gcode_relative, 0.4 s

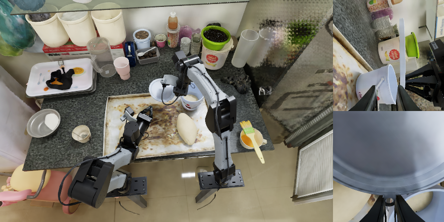R 397 -56 167, 10 19 -98, 96 -27 4, 12. L 317 89 164, 91 -41 -9, -3 -29 96, 21. Camera -177 33 964, 51 -3 -86, -7 -100 -1

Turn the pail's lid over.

T1 G91 G1 X0.3 Y1.0 Z-0.6 A0.0 B-0.1 C0.1 S0.0
T2 G91 G1 X0.0 Y-0.3 Z0.3 A-0.2 B-0.2 C0.0 S22.4
